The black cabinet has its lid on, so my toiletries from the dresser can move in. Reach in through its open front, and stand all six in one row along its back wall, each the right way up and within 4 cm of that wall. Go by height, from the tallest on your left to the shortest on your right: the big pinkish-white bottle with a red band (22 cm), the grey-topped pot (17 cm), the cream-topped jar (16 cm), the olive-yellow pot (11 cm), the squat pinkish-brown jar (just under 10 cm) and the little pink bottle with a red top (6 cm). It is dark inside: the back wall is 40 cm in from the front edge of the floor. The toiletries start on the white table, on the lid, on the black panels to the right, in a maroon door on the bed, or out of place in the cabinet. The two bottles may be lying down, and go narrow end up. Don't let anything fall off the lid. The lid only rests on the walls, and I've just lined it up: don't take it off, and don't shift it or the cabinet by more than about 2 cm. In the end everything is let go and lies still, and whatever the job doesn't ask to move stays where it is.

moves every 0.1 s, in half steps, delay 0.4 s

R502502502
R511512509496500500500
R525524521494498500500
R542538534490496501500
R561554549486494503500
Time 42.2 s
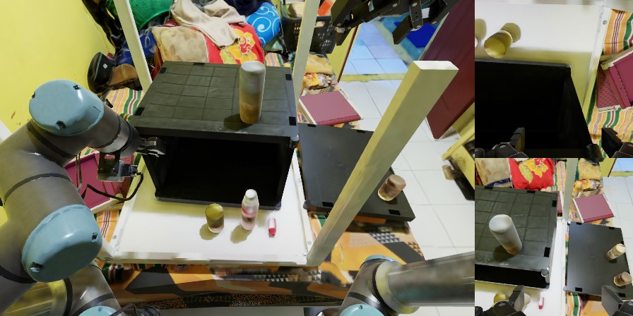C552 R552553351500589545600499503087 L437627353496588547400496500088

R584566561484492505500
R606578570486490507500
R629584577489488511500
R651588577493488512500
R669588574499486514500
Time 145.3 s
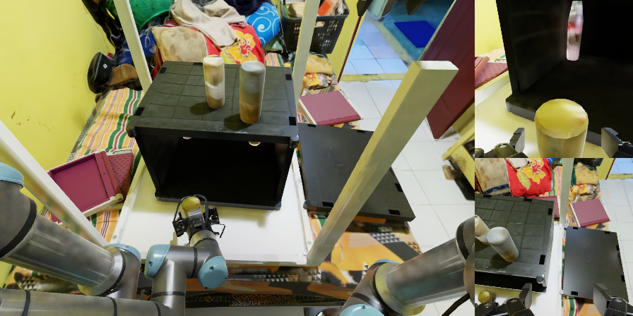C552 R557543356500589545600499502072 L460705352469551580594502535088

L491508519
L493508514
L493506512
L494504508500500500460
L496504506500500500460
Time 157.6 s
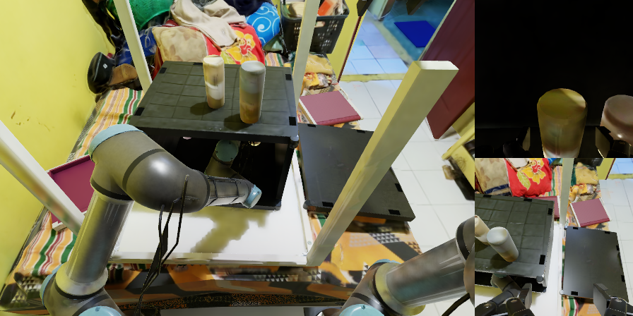C552 R557543356500589545600499502072 L497704445506557582600501492077

L359434310522466531500
L355430322528472530500
L371434351530480526500
L399448390525488521500
L434466430519494515500
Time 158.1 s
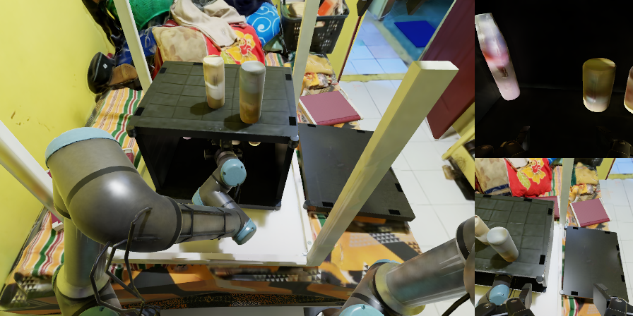C552 R557543356500589545600499502072 L481698414479558579598513516077

L462480460513496509500
L481490479506498506500
L491496490
L496498496
hold
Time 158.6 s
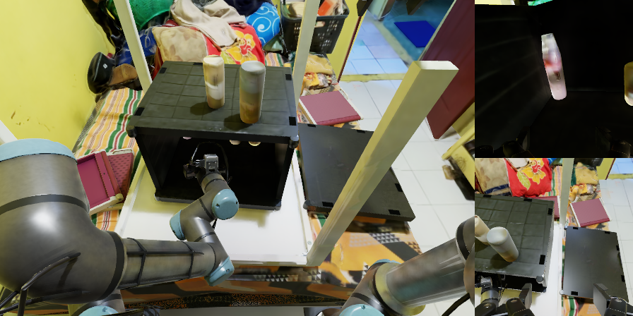C552 R557543356500589545600499502072 L463689393464544583593522528077

hold
hold
L506498498
L524486495500502496500
L553470489500504492500
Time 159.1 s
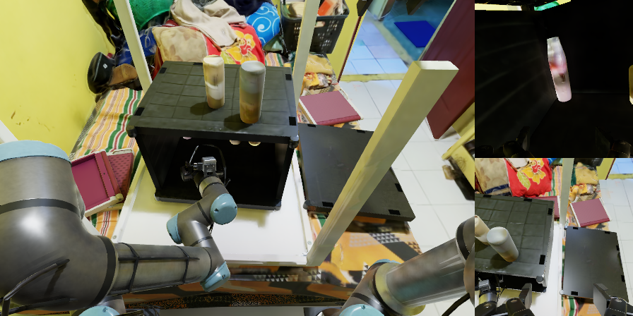C552 R557543356500589545600499502072 L462688392463542583593523529077

L587446481501508488500
L616422469501510484500
L638400454501512480500
L649378439499514478500
L650360423499514476500
L641348410496514474500
L624342399496514474500
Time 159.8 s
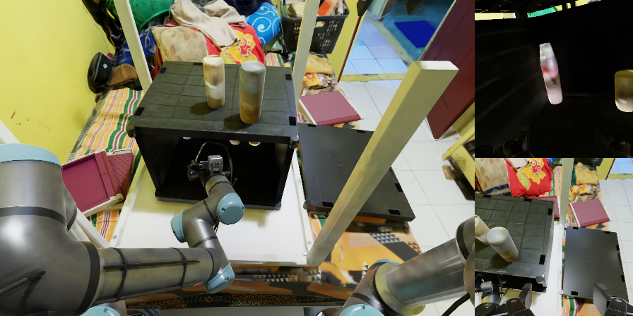C552 R557543356500589545600499502072 L471683389467543584594519527077

L604342394496514474500
L580350395497512476500
L559366404497510480500
L539388418497508484500
L524416438497506488500
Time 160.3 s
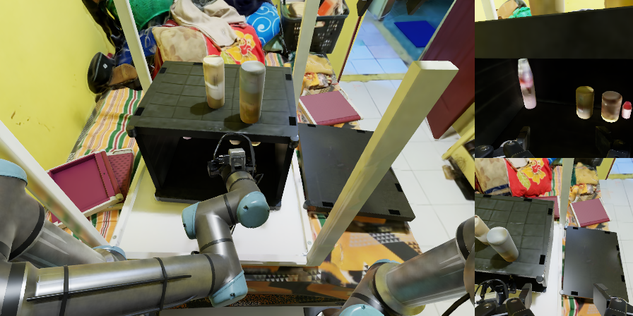C552 R557543356500589545600499502072 L492662378479547586598508520077

L514446459498504492500
L509468477
L505484488
L504492494
L502496498
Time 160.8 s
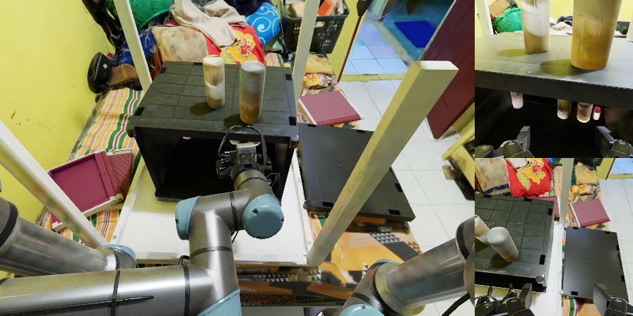C552 R557543356500589545600499502072 L501644365488550586599498515077

hold
hold
hold
L506490504
L519468513500494502500
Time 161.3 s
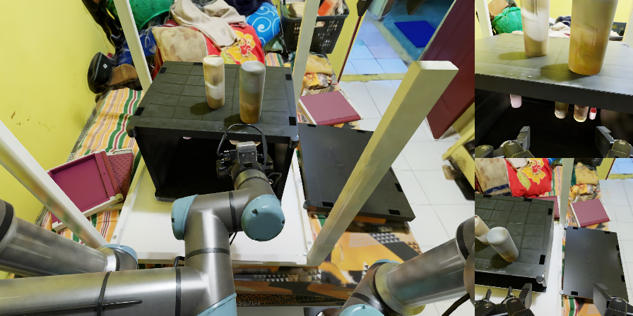C552 R557543356500589545600499502072 L502641363489550586599497514077

L534436528500490502500
L549402545500482506500
L560372563502478506500
L563352576502474508500
L559348583502472508500
L551356581502472508500
L538376574500476508500
L527406558500482506500
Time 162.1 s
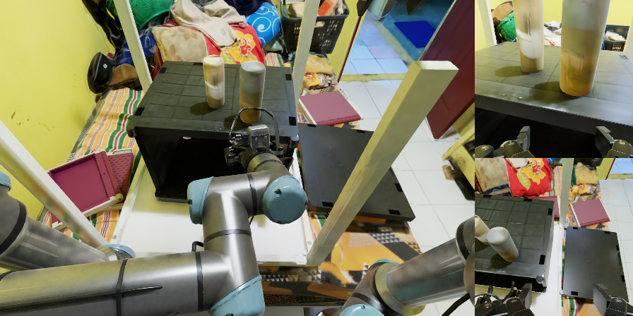C552 R557543356500589545600499502072 L507630367483550585598498520077

L516438539500488504500
L509466523500492502500
L505482512
L502494506
L500498504
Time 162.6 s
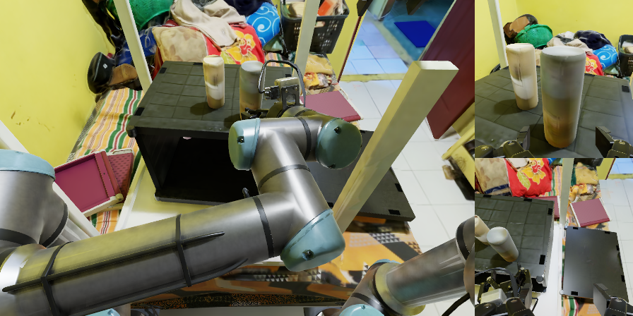C552 R557543356500589545600499502072 L515609378471549582595502532077

hold
hold
hold
hold
L497506510500500500510
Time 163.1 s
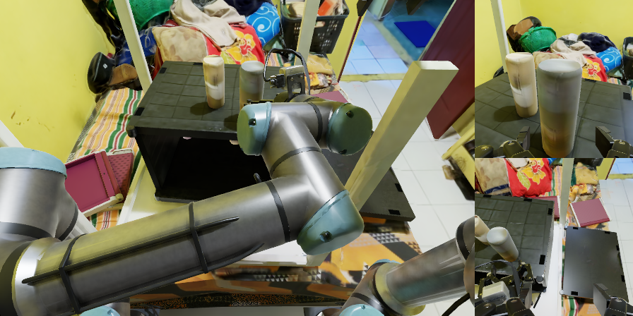C552 R557543356500589545600499502072 L515606381468548582594502535077

L493510520500500500510
L490514529500500500510
L486518535500500502510
L482518539
L482518541
L484516533
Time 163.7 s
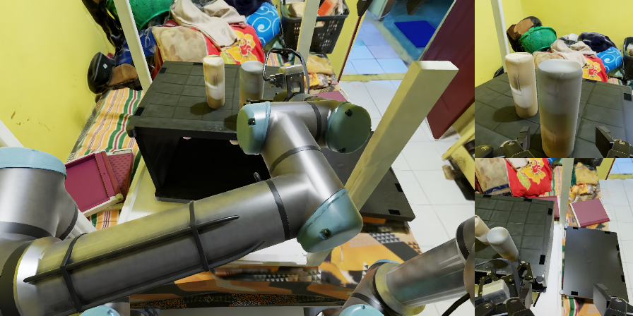C552 R557543356500589545600499502072 L515606382468548582594502535081

L484516535
L484516535
L486516537
L484518539
L484518539
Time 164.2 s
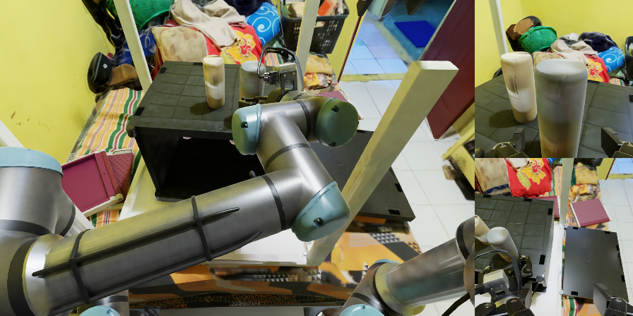C552 R557543356500589545600499502072 L513609387468548582594503535087

L486516535
L488516533
L488514531
L489512525
L491512523
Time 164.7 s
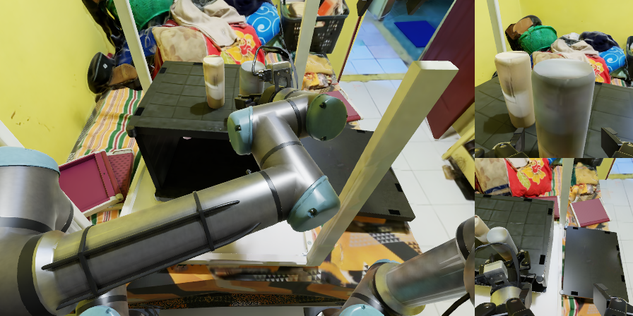C552 R557543356500589545600499502072 L510611393468548582594503535087

L491510521
L495508516500500500460
L497506510500500500460
L498504506500500500460
L498504502
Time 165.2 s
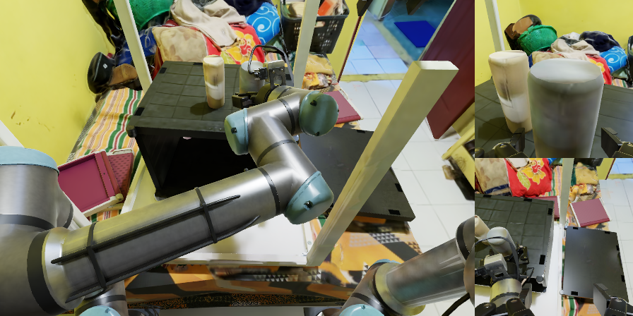C552 R557543356500589545600499502072 L509613397468548582594503535087

L500504502500502500460
L500502500500502500460
L500502500500500500460
L500502500500500500460
hold
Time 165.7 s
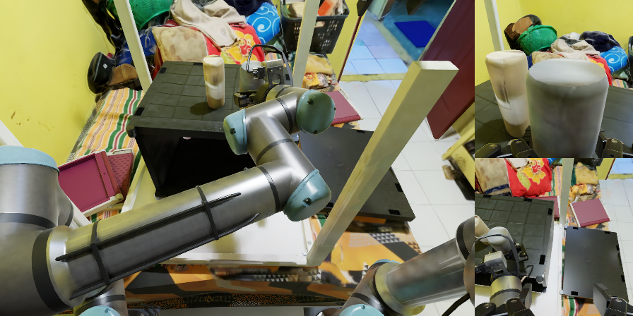C552 R557543356500589545600499502072 L508613399468548582594503535067

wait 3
L500490496
L502476494
L504462492
L505448490
L505456490
L504466492
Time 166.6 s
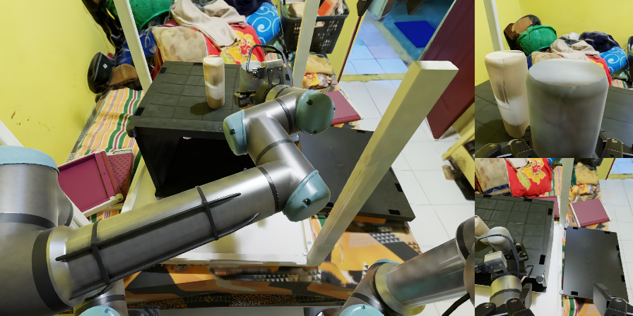C552 R557543356500589545600499502072 L508613399468548582594503535068

L502480494
L502488496
L500492498
L500494498
L500496498
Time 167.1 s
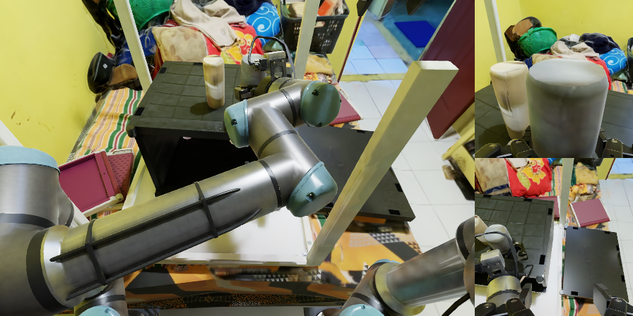C552 R557543356500589545600499502072 L509608398468548582594503535068

L500496498
L500496498
L499492478502504498490
L496486430504510498490
L486484369506520496490
L471488315510528493490
L456500290512536491490
L446514299511536489490
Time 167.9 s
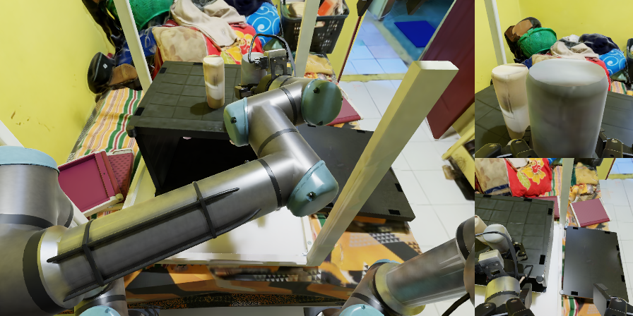C552 R557543356500589545600499502072 L509606397469548582594502535068

L449522341510532491490
L462522394506522494490
L474516439504514496490
L486510471502506498490
L493506486
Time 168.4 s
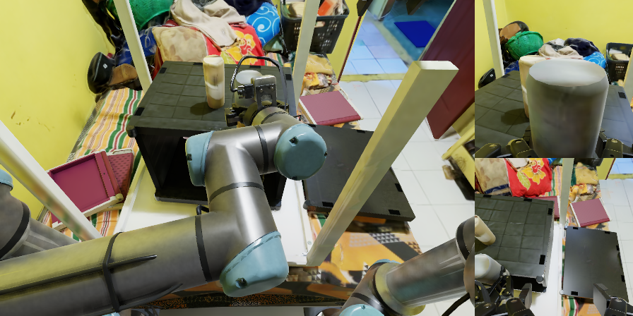C552 R557543356500589545600499502072 L504605371483545588598497521068

L498504494
L498504498
hold
hold
hold
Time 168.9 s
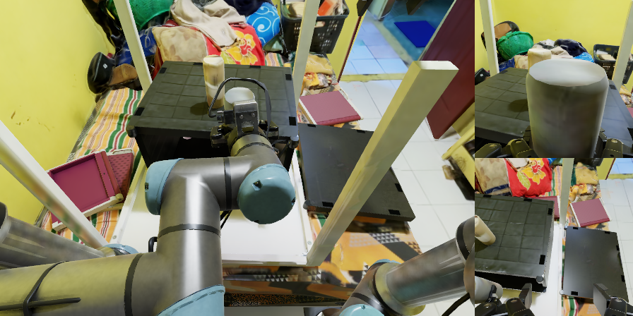C552 R557543356500589545600499502072 L501607361490544589599495513068

L508526502500500502490
L525588509500496506490
L541676514501490512490
L541774522503484518490
L531742518503486516490
L503794518505484520490
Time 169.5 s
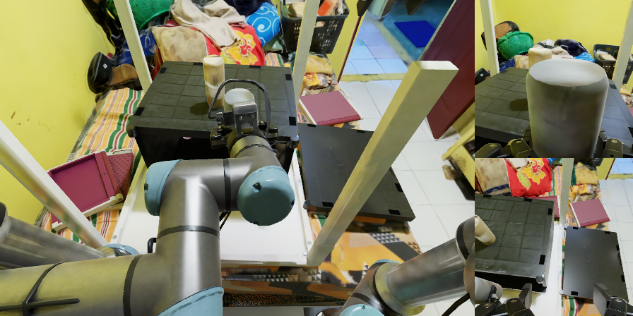C552 R557543356500589545600499502072 L501608361490543590599495514068

L491720513503488514490
L461760512505486518490
L428774510505486520490
L434720508505488516490
L418708505505488516490
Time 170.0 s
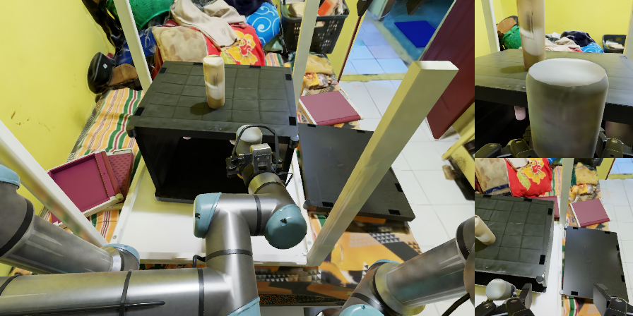C552 R557543356500589545600499502072 L506641363481541589598502520068

L424660502503492512490
L442612501502494508490
L462570500502496506490
L478538499
L488518501
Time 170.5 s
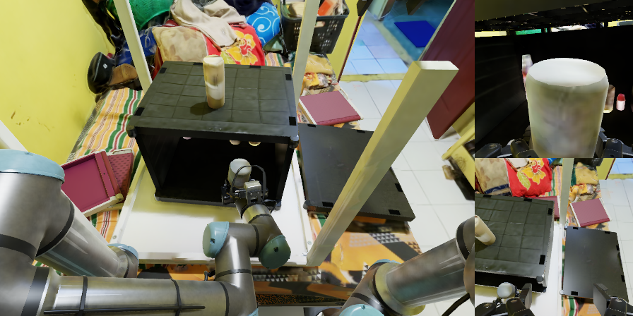C552 R557543356500589545600499502072 L499674364473537589596509526068

L494510500
L498504500
hold
hold
hold
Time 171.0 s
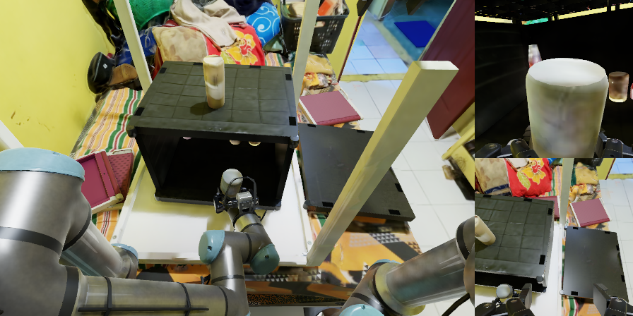C552 R557543356500589545600499502072 L492687364469535588595512528068

L502502508498498500490
L508502528496494498490
L516504561494488496490
L522508605490480495490
L523512655488474493490
L514518706485468491490
L493528753485466489490
L486524707489474491490
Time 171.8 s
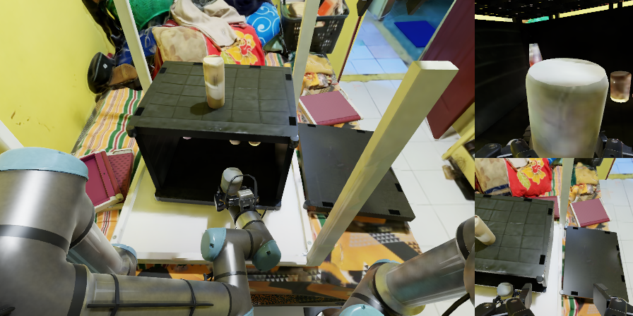C552 R557543356500589545600499502072 L493688367467536587594512531068

L458532737491472488490
L423538759495472488490
L430532708498478492490
L395538732498478492490
L364544740500478492490
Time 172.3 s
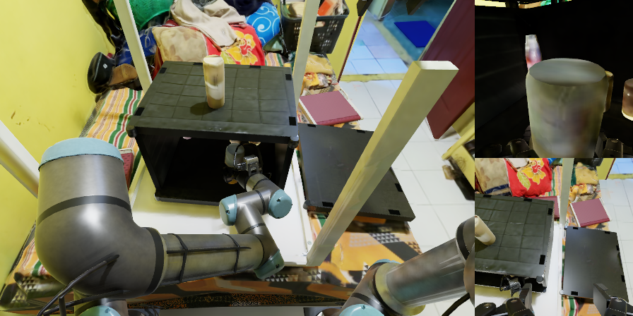C552 R557543356500589545600499502072 L495691396456544578589511544068

L385536691500482494490
L359540695502482494490
L350538679504484496490
L347538663506484496490
L369530630504488498490
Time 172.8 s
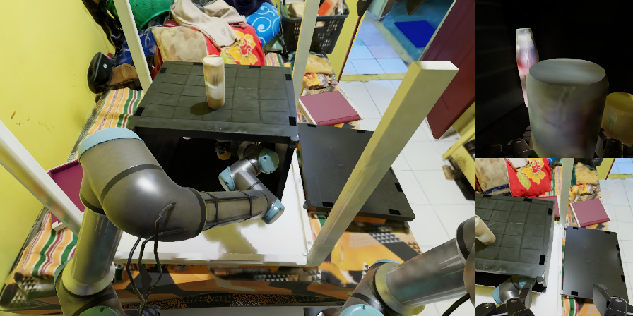C552 R557543356500589545600499502072 L482696431449547572584508554068

L407522588504492498490
L443514551
L469508526
L487504513
L494502506
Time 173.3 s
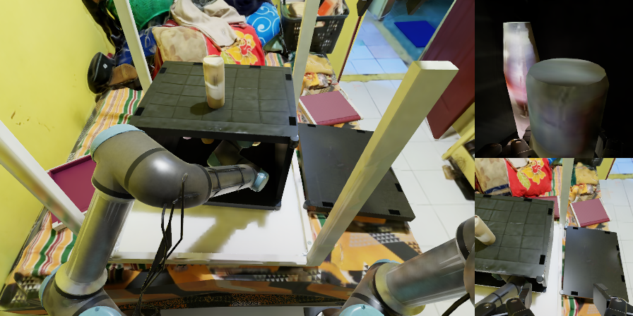C552 R557543356500589545600499502072 L462701456444548568579505561068

L498500504
hold
hold
hold
L498502500
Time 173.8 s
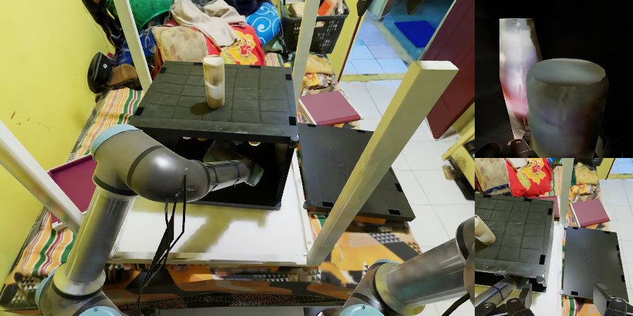C552 R557543356500589545600499502072 L456703461443547568578504562068

L498506500
L498506500
L498508500
L498510500
L498510500
L500510500
L500510500
L500510500
L500508500
L500508500
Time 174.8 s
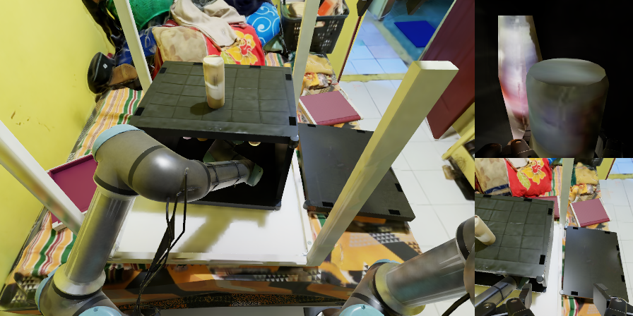C552 R557543356500589545600499502072 L456704461443547568578504562068

L500508498
L500508498
L500510498
L500510498
L500510498
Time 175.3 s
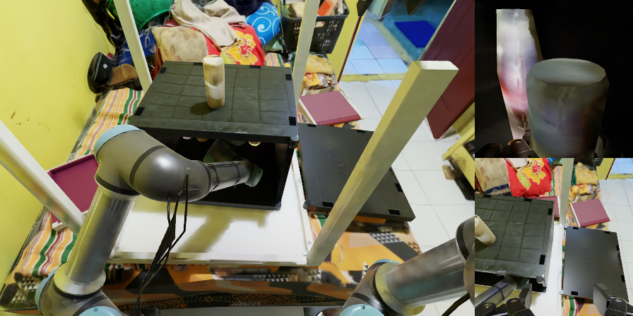C552 R557543356500589545600499502072 L456705461443547568578504562068

L500510498
L500510498
L500510498
L500510498
L500510498
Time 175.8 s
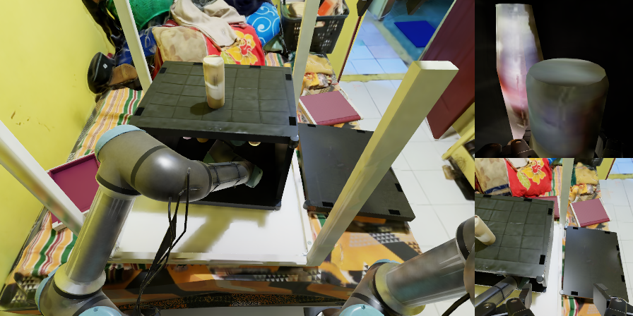C552 R557543356500589545600499502072 L456706461443547568578504562068

L500510498
L500500500
hold
L500498500
hold
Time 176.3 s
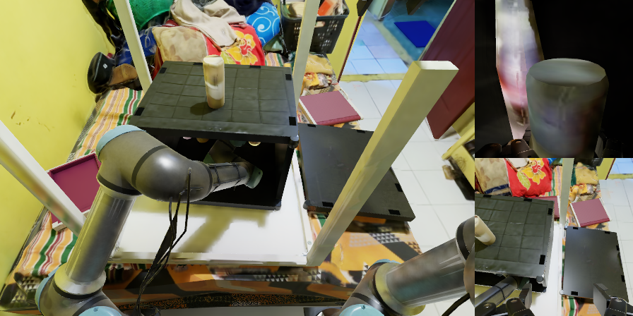C552 R557543356500589545600499502072 L456707461443547568578504563068

L500498500500500500514
L500498500500500500512
L500498500500500500512
L500498500500500500512
L500498500500500500510
hold
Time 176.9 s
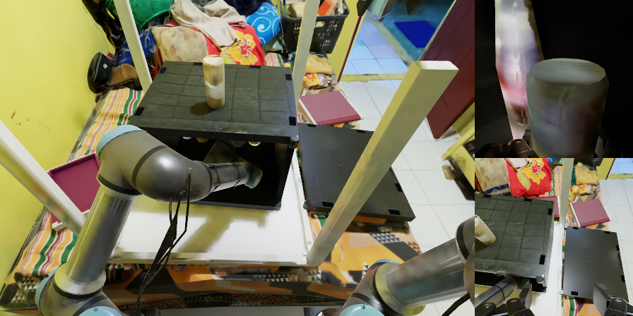C552 R557543356500589545600499502072 L456707461443547568578504563068

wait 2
L513492483
L545476443498504502500
L585456379496510506500
L617436309495516510500
L600446330497514510500
L602436284497518512500
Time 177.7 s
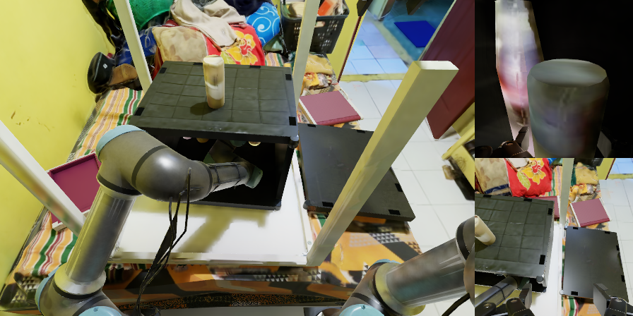C552 R557543356500589545600499502072 L456706461443547568578504563079

L586434251501524516500
L562448294501520514500
L545448273503524516500
L521456276505524516500
L506462287507526516500
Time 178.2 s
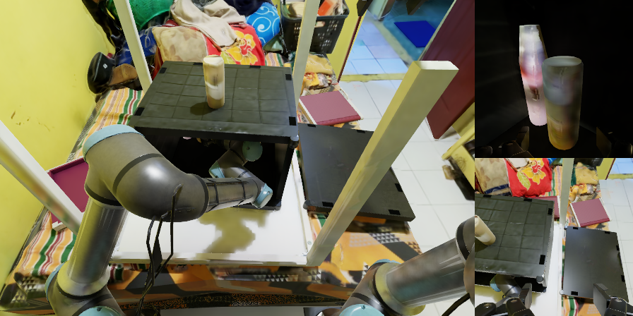C552 R557543356500589545600499502072 L471698438446546570582509557079

L496472326507522514500
L491482382505516510500
L492492430502510506500
L494496464502504504500
L497500482
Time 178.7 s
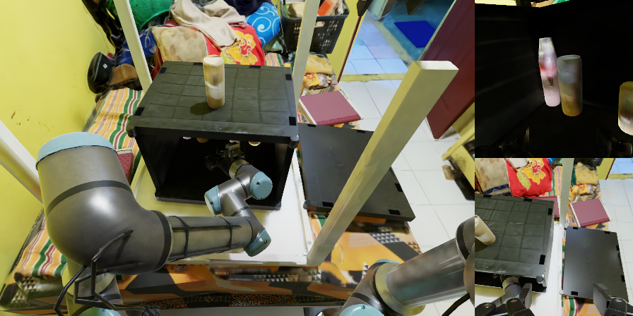C552 R557543356500589545600499502072 L478690404451541577587515547079

L498500492
hold
hold
hold
hold
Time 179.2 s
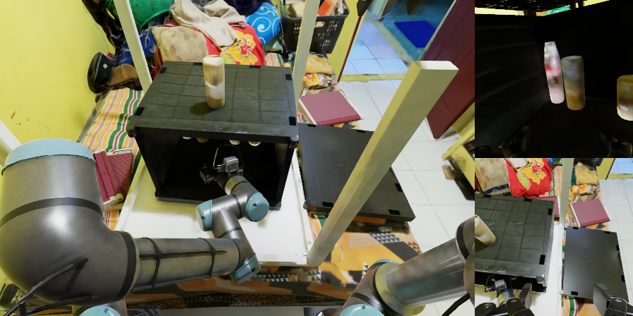C552 R557543356500589545600499502072 L477688392454538580589517543079

L512486493498504500500
L539446476498512498500
L571390450496522496500
L599330418494534494500
L610282387492544492500
L586318403494538494500
L572306388492542494500
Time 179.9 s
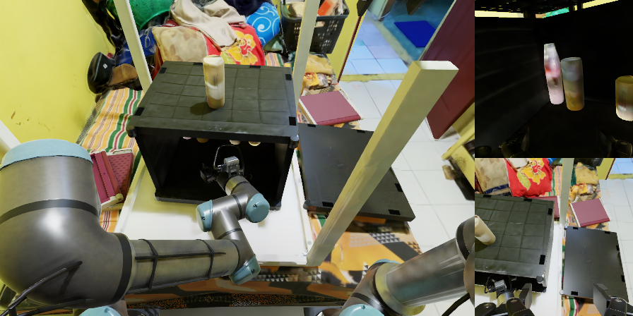C552 R557543356500589545600499502072 L478686391456538581590517541079

L551312383492542494500
L535320386492542494500
L520352403494534494500
L508398433496524496500
L502440460498514498500
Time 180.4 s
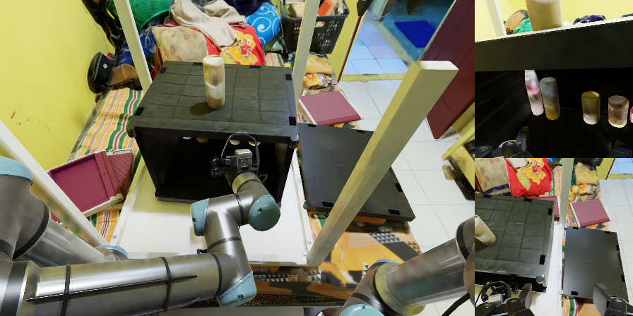C552 R557543356500589545600499502072 L492659377473542587596515523079

L501468478498508498500
L501484490
L502492496
L502496498
hold
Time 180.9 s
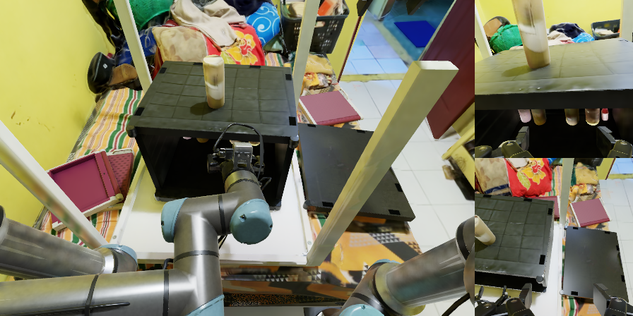C552 R557543356500589545600499502072 L496639364488545589599513507079

hold
hold
L503474518502498498500
L504410566508490494500
L492328631517478487500
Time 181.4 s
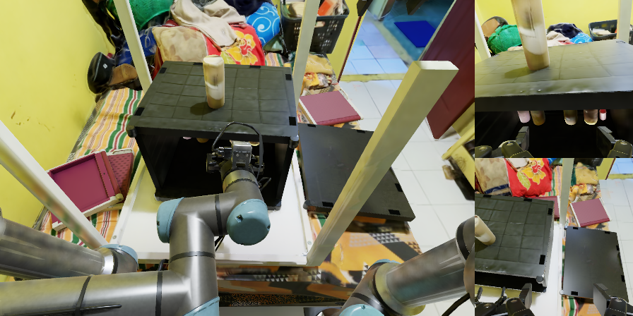C552 R557543356500589545600499502072 L496638363489545589599513505079

L467258688525468485500
L463292662523472487500
L440284670525468489500
L436324640522472493500
L448372601516480495500
L462418566510486497500
